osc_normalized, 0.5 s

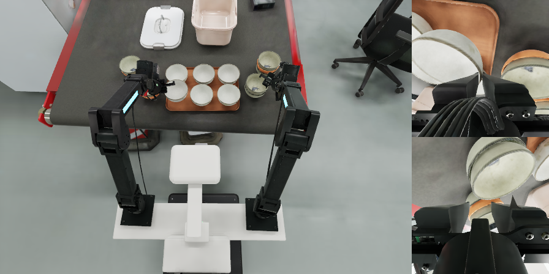R 568 -316 112, 69 7 -72, 29 89 36, 34. L 520 187 107, 48 -21 -85, -4 97 -26, 6. Camera -42 -40 937, 36 2 -93, 4 -100 -1

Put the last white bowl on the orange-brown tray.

[-0.004, -0.001, -0.001, 0.000, 0.000, 0.000, 0.14, -0.004, 0.000, -0.008, 0.002, 0.001, 0.008, 1.00]
